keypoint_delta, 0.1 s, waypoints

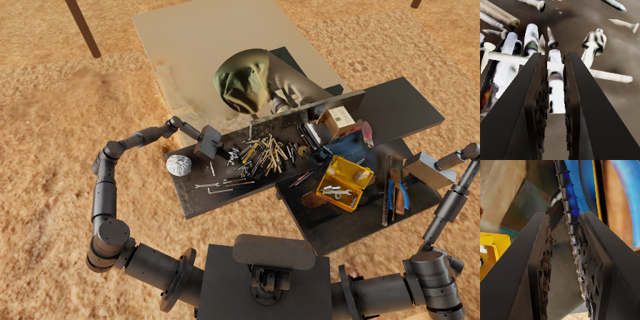R 669 1097 584, -23 96 14, 83 27 -49, 12. L -63 1221 787, 72 67 -17, -22 -1 -97, 7. Camera 1240, 0 85 53, 100 0 0

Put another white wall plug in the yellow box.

R502498500504502499496500503 L495491502498501506495501491
